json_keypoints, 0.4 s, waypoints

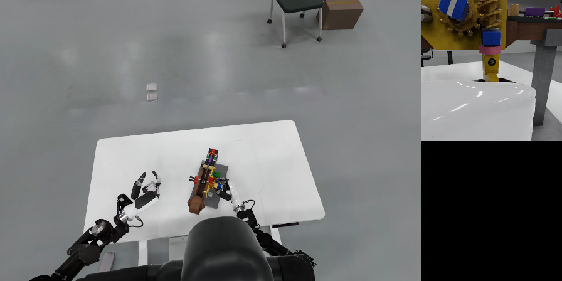R 393 -30 128, 42 91 6, 91 -42 1, 17, tips -57 134 183, -64 171 194, -55 135 143, -77 133 138, -98 136 136. L 348 214 416, 82 -6 58, 21 -89 -40, 23, tips 25 136 191, 30 177 202, 30 137 150, 52 135 148, 72 138 148. Camera 2 -7 1229, 50 -1 -87, -6 -100 -2
{"right": {"points": [343.4, -138.6, 120.2, 376.9, -22.2, 127.4, 410.0, -37.5, 127.8], "thumb": [-56.7, 134.4, 183.4], "index": [-63.8, 171.0, 194.3], "middle": [-54.9, 134.7, 143.2], "ring": [-77.2, 133.3, 137.7], "little": [-97.7, 136.4, 135.6]}, "left": {"points": [250.0, 222.1, 346.9, 352.3, 195.0, 407.5, 343.3, 233.6, 424.5], "thumb": [24.7, 135.6, 190.9], "index": [30.4, 177.2, 202.1], "middle": [29.7, 136.9, 150.5], "ring": [52.1, 134.6, 147.7], "little": [72.3, 137.5, 148.2]}}

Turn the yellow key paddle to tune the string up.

{"right": {"points": [340.6, -136.7, 117.2, 374.7, -20.5, 124.9, 407.2, -35.6, 124.9]}, "left": {"points": [250.0, 222.2, 347.0, 352.6, 193.7, 407.0, 343.0, 234.9, 425.2], "thumb": [24.7, 135.7, 190.8], "index": [30.3, 176.7, 202.0]}}
